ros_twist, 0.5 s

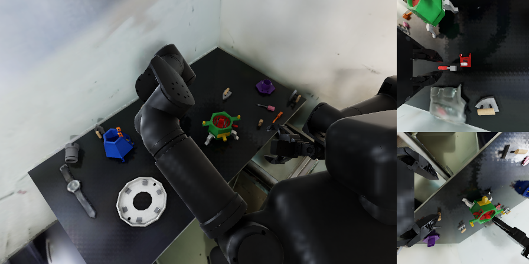R 348 -30 27, 61 33 -72, 79 -23 57, 94. L 603 248 51, 12 -25 -96, 90 44 0, 29. Camera -29 326 767, 54 -12 -83, -21 -98 1

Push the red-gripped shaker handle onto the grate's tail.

right_twist: {linear: {x: 0.000, y: 0.000, z: 0.000}, angular: {x: 0.00, y: 0.00, z: 0.00}}
right_gripper: {position: 0.094}
left_twist: {linear: {x: 0.013, y: -0.001, z: -0.014}, angular: {x: 0.01, y: 0.00, z: 0.05}}
left_gripper: {position: 0.029}
